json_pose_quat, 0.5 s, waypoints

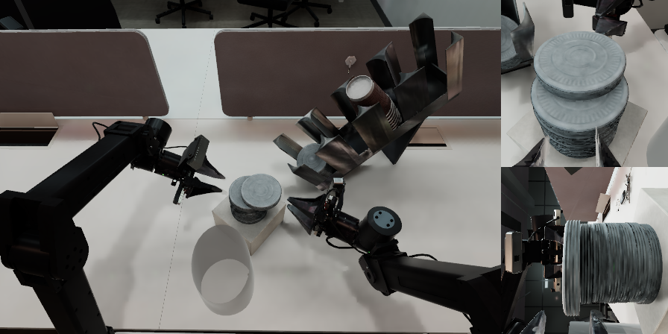R 301 -89 176, 47 88 0, 1 0 -100, 30. L 352 85 186, -12 -90 -41, -99 13 0, 35. Camera -16 -3 733, 61 2 -80, 1 -100 -1
{"right": {"position": [0.301, -0.089, 0.176], "rotation": [0.687, -0.686, 0.168, -0.173], "gripper": 0.030}, "left": {"position": [0.352, 0.085, 0.186], "rotation": [0.408, 0.555, -0.632, 0.355], "gripper": 0.035}}

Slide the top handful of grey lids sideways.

{"right": {"position": [0.319, -0.055, 0.176], "rotation": [0.685, -0.687, 0.171, -0.173], "gripper": 0.026}, "left": {"position": [0.352, 0.084, 0.186], "gripper": 0.034}}
